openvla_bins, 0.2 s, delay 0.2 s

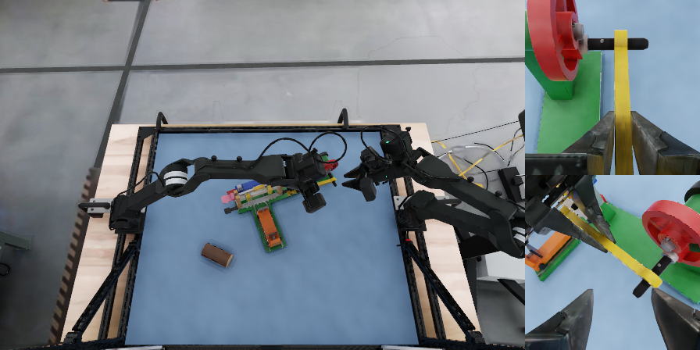R 263 16 977, -81 22 54, 33 -59 74, 39. L 168 34 1013, 57 15 81, 34 85 -40, 10. Camera 1031, -1 -42 -91

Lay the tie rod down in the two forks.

128 128 128 128 128 128 128 127 126 129 128 128 128 16
